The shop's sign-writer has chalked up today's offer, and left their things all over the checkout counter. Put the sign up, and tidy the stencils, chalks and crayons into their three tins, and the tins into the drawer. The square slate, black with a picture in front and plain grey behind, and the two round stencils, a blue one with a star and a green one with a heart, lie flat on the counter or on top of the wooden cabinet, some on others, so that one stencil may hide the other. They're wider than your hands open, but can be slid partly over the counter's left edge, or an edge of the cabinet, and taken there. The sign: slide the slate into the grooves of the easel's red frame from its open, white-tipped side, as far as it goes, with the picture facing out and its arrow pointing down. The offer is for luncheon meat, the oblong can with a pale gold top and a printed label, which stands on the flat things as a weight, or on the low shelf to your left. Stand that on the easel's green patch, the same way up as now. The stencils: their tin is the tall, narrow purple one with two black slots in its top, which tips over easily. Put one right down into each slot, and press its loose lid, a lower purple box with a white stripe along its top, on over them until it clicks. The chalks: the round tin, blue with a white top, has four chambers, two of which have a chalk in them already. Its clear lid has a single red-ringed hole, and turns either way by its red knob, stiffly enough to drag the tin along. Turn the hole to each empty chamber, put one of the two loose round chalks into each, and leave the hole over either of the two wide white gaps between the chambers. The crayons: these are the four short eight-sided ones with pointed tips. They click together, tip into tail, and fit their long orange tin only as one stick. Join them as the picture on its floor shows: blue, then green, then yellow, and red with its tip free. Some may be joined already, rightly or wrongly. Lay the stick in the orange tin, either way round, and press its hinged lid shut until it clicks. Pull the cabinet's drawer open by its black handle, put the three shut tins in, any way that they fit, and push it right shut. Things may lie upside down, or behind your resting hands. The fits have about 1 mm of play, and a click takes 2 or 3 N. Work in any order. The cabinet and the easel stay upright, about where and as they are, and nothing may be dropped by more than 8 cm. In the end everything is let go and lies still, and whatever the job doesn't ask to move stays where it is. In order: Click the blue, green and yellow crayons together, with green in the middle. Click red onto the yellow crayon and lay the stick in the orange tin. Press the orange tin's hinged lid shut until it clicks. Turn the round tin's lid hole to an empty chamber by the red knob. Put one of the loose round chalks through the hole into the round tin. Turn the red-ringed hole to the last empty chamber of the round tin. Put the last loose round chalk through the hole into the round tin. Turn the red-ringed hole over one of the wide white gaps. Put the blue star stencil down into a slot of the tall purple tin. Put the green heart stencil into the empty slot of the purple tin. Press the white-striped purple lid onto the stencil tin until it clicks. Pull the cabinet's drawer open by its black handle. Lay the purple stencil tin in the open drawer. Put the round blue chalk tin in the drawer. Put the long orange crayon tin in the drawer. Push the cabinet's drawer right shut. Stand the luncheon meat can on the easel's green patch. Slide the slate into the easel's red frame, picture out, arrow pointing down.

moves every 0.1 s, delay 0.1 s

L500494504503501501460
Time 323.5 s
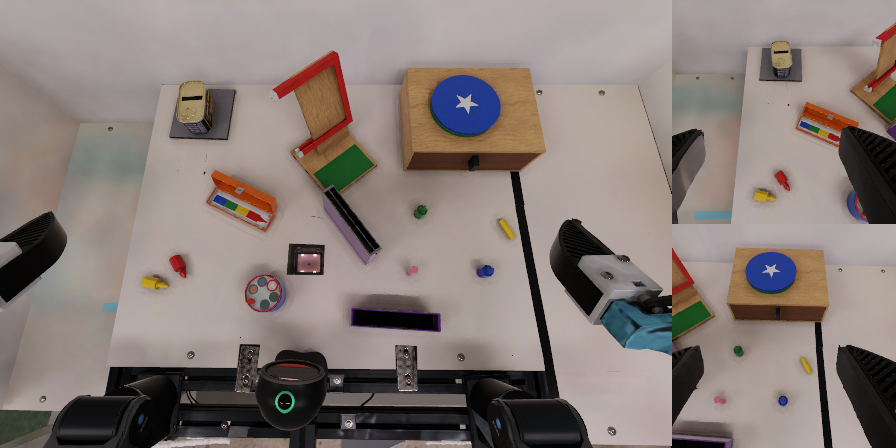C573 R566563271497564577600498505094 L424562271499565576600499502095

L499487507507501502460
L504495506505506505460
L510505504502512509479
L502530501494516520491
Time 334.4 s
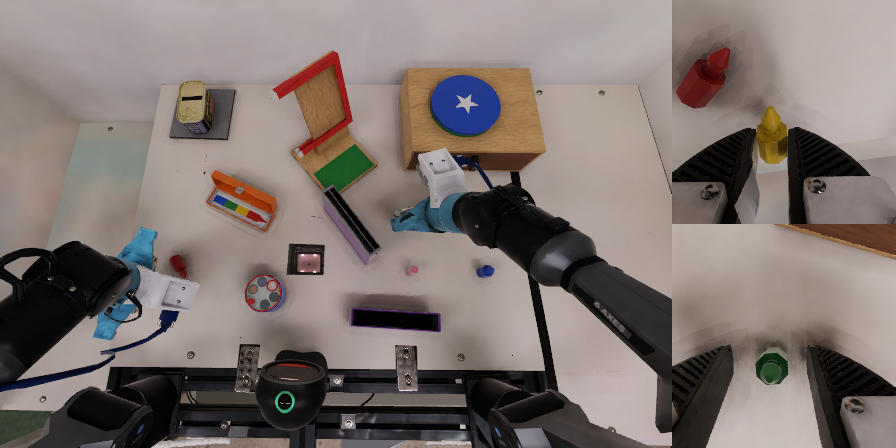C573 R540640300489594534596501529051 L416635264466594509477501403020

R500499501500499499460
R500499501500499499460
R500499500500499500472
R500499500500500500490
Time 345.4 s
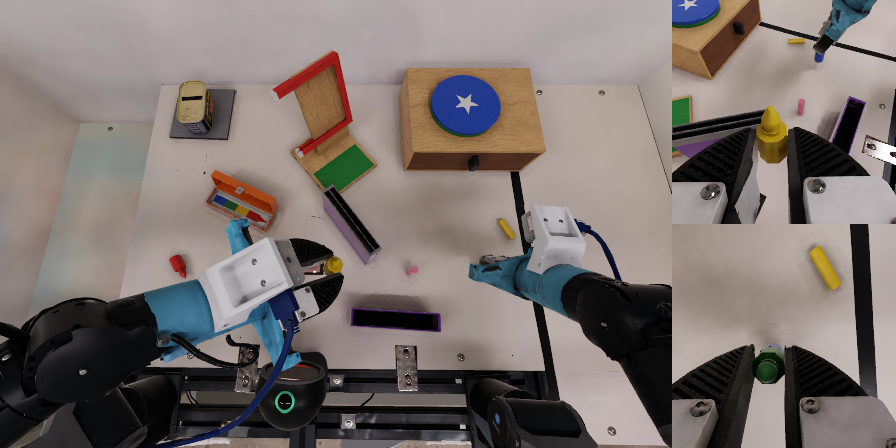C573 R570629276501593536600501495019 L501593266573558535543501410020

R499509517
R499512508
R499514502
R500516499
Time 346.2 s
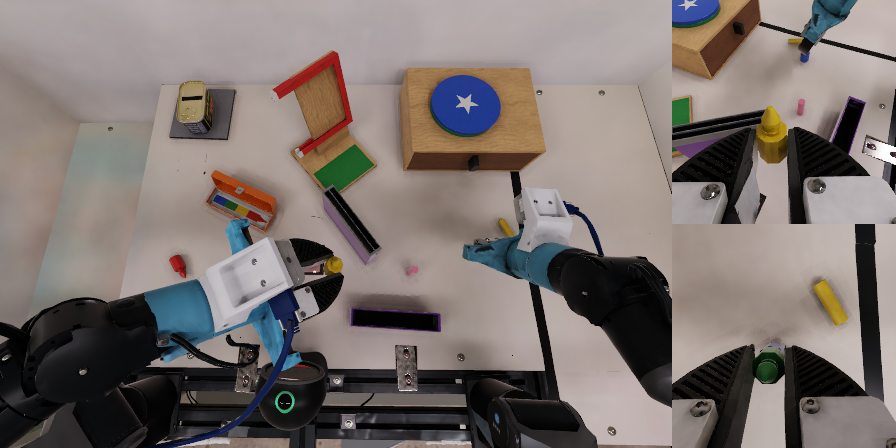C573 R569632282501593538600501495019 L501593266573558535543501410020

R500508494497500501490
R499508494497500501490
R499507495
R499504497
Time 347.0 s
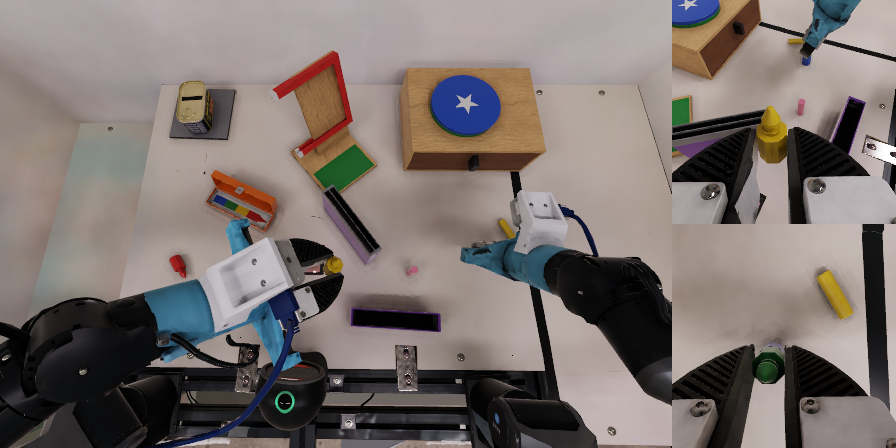C573 R569633281501593536600501496023 L501593266573558535543501410020

R501500499500500500518
hold
hold
hold
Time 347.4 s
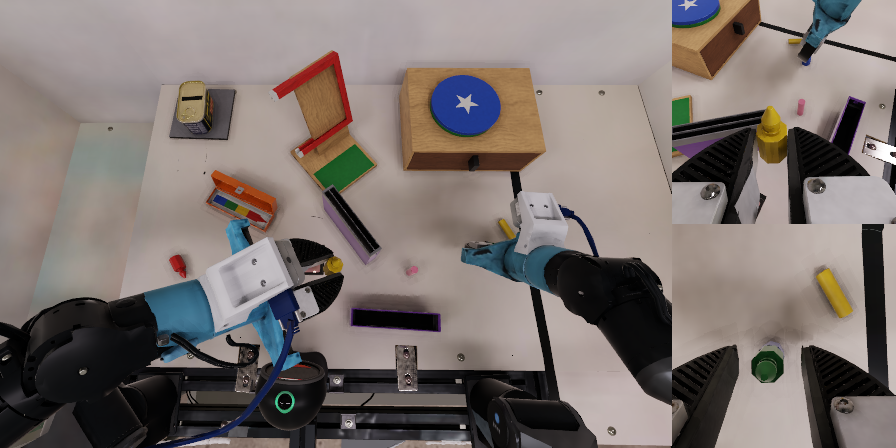C573 R569634281501594535600501496043 L501593266573558535543501410020

hold
R499486497
R499473493
R499462490
R499457490
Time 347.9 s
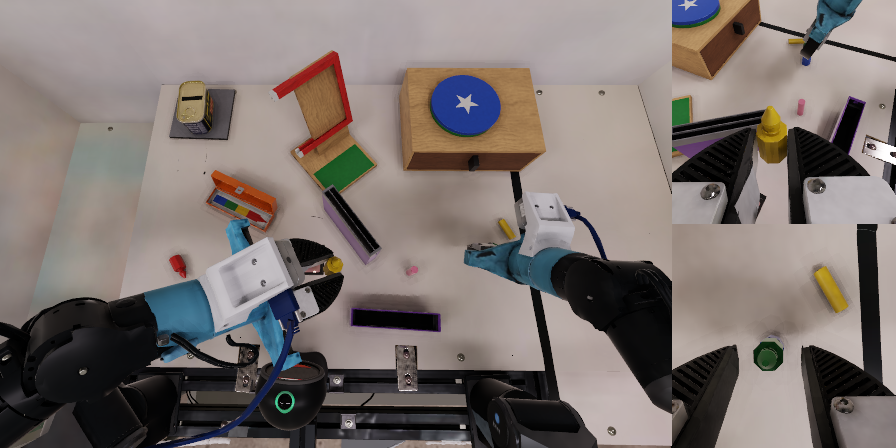C573 R569630279501593536600501496043 L501593266573558535543501410020

R499470493
R499484496
R499493498
R499495500
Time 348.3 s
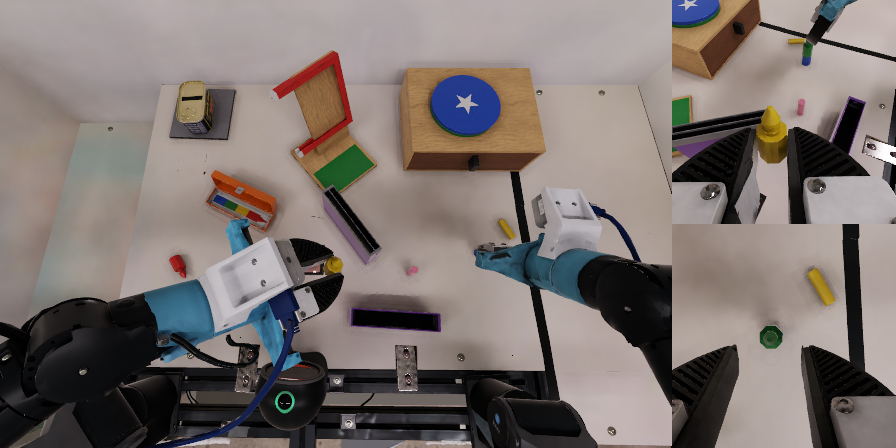C573 R569622277501594535600501496043 L501593266573558535543501410020

R500495501
R500495502
R500496501
R500497501
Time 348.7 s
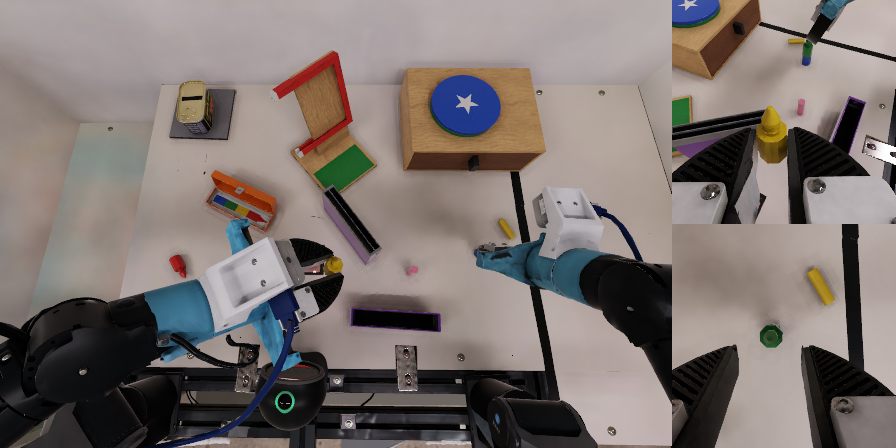C573 R569621277501593536600501496043 L501593266573558535543501410020

hold
hold
hold
hold
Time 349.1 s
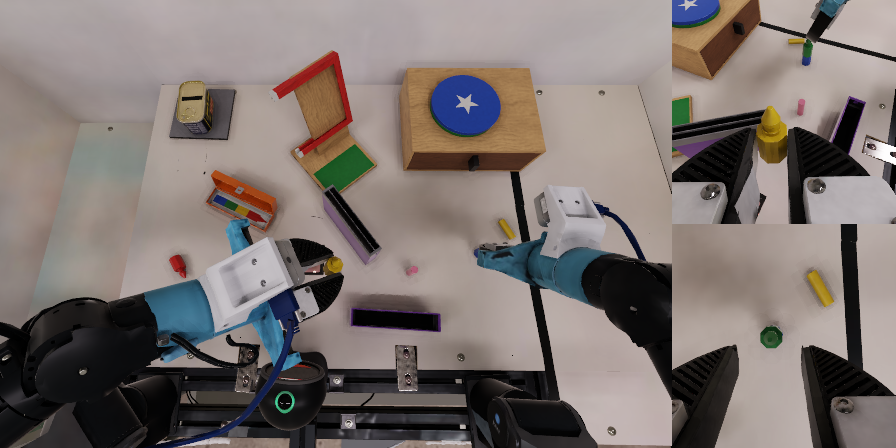C573 R569620277501593536600501496043 L501593266573558535543501410020

R511490497504505498540 L512500511501498500490
R522480494508511496540 L523500522502496500490
R537466489514519494536 L542501536503493499490
R549458486518524492517 L555501544505492497490
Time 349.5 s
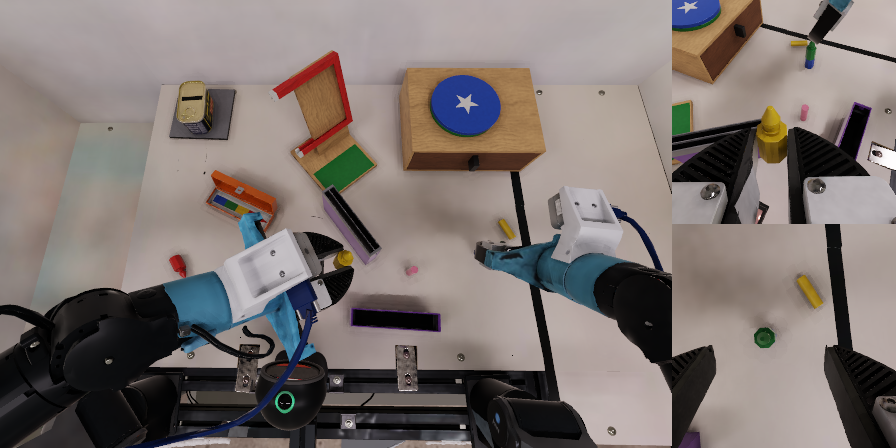C573 R574614276506590543599500486086 L508594272572558537545502411020

R556453484520526491506 L566503541505493495490
R558451483520527490500 L571506536506495493490
R553454485518525491500 L575509525506497491490
R549456486517523491500 L577511518506499490490
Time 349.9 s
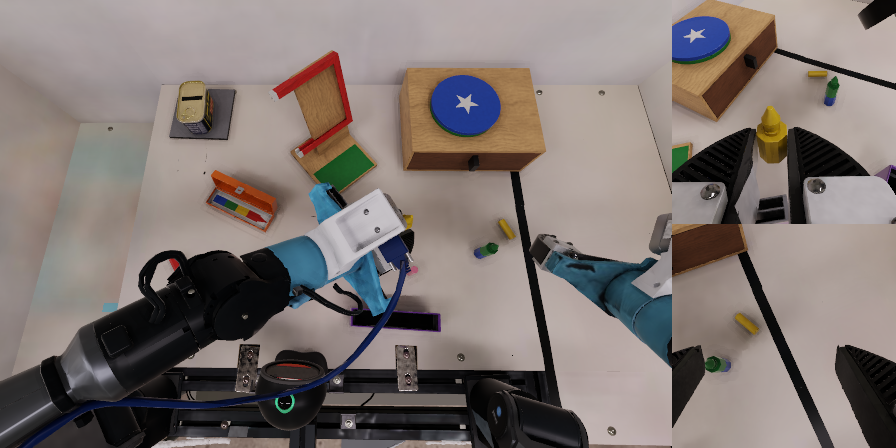C573 R592599272529577557590498457092 L531598284572553544549506413020

R541463489515519492500 L572513508505499490490
R526475495510512494500 L549509503502501490490
R523478497509510495500 L550510499502504489490
R516485499506506496500 L553512493501506489490
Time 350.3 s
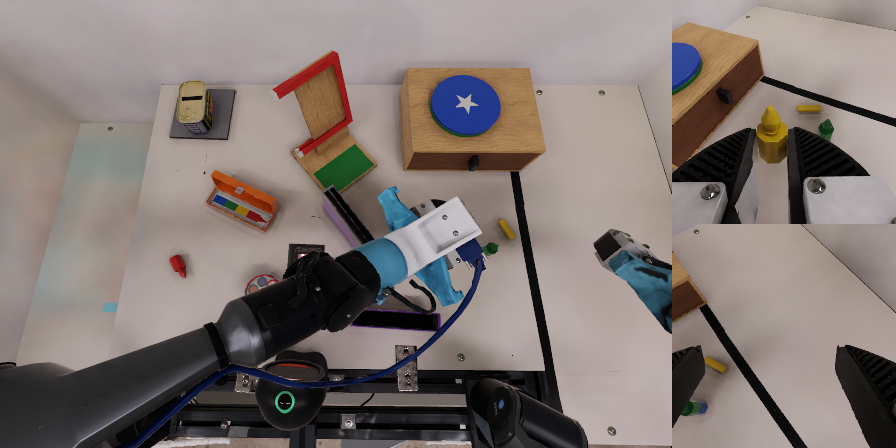C573 R601591269542569559582500442092 L549604286575547546550506413020

R511489500505503496500 L559514487501507488490
R505493502503500497500 L550514482501506490490
R503495502 L540511483500505490490
R502497502 L524502491500503493490
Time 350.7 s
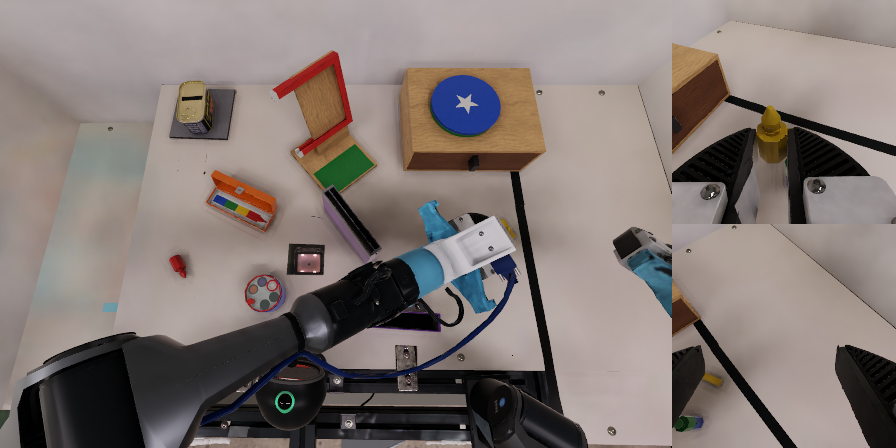C573 R604588268546565560579501439092 L568613282583539541543502410020

R502497503 L511495497500501495490
R502498502 L504491501501500496490
R501499501 L502490501501500497490
L501491501501500497490
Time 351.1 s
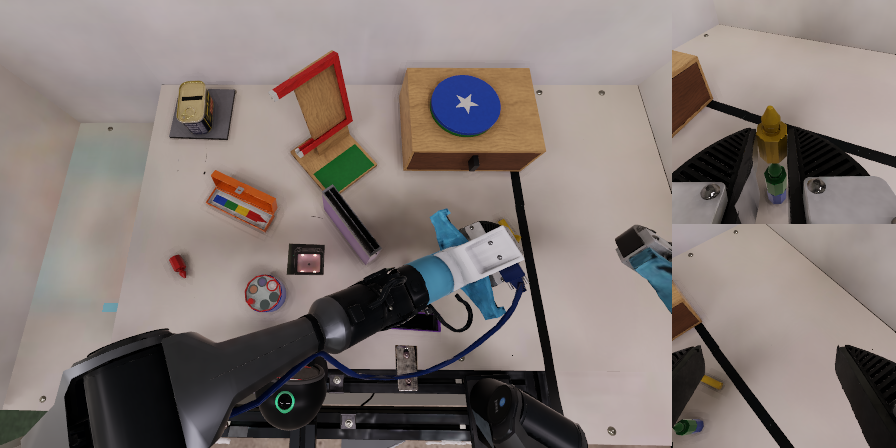C573 R604587269546564561579501439092 L570614281584537540542501409020

L501492501
L501493501
L500495501
L500496501
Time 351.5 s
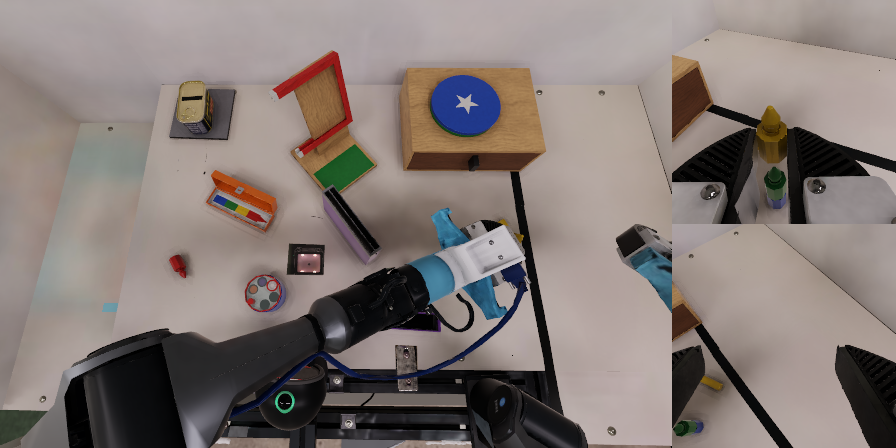C573 R604587269547564561579501439092 L571613281585535540542501409020

L500497501
L499497501
L499498501
L499498501
L499498501
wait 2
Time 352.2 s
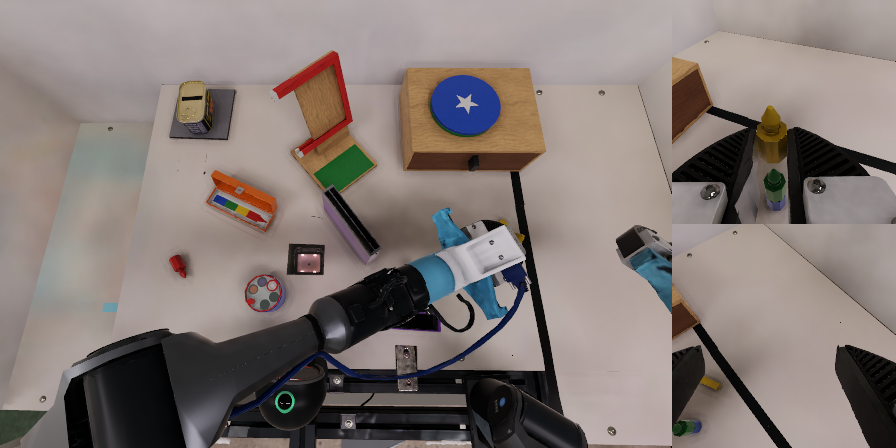C573 R604587269547564561579500439092 L571613281585535540542501409020

hold
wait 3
L500504500
L500508500
L500508500
